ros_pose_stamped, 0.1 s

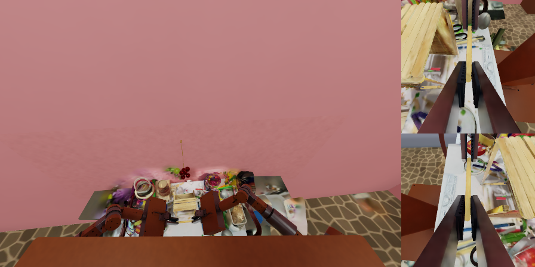R 279 23 108, -6 67 -74, 100 10 0, 7. L 273 119 107, 6 -74 -67, -100 -9 1, 7. Base. Camera 55 1 871, 75 -1 -66, -1 -100 1
right_pose: {position: {x: 0.2795, y: 0.0227, z: 0.1083}, orientation: {x: -0.627, y: -0.691, z: -0.242, w: 0.267}}
right_gripper: {position: 0.0070}
left_pose: {position: {x: 0.2732, y: 0.1193, z: 0.1074}, orientation: {x: 0.678, y: -0.614, z: 0.296, w: 0.276}}
left_gripper: {position: 0.0071}
base: {forward: 0.0000, left: 0.0000, turn_left: 0.000}

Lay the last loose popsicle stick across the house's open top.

right_pose: {position: {x: 0.2818, y: 0.0232, z: 0.1204}, orientation: {x: -0.627, y: -0.690, z: -0.242, w: 0.267}}
right_gripper: {position: 0.0029}
left_pose: {position: {x: 0.2755, y: 0.1197, z: 0.1195}, orientation: {x: 0.678, y: -0.614, z: 0.296, w: 0.275}}
left_gripper: {position: 0.0023}
